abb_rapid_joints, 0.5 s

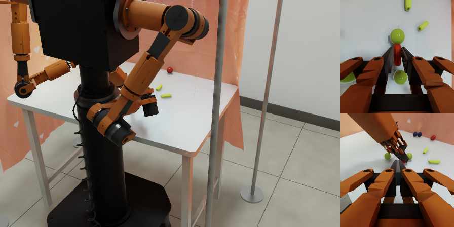R joints 62 -113 -91 -98 42 43 -87, 280 25 102, 61 59 -53, 70 -72 0, 0. L joints -72 -98 137 -115 18 73 -46, 372 76 30, 42 -38 -83, 4 -90 43, 17. Camera -1054 -867 1056, 74 39 -55, 47 -88 0
T_ROB_R: MoveAbsJ [61.6,-113.5,-90.9,-98.2,42.3,43.2,-86.6], vmax, fine, tool0;
T_ROB_R: g_MoveTo 0.0;
T_ROB_L: MoveAbsJ [-71.6,-98.4,136.7,-115.0,17.5,72.7,-45.8], vmax, fine, tool0;
T_ROB_L: g_MoveTo 17.1;

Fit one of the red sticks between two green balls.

T_ROB_L: MoveAbsJ [-71.0,-98.0,137.9,-114.6,19.3,71.5,-51.3], vmax, fine, tool0;
T_ROB_L: g_MoveTo 12.0;
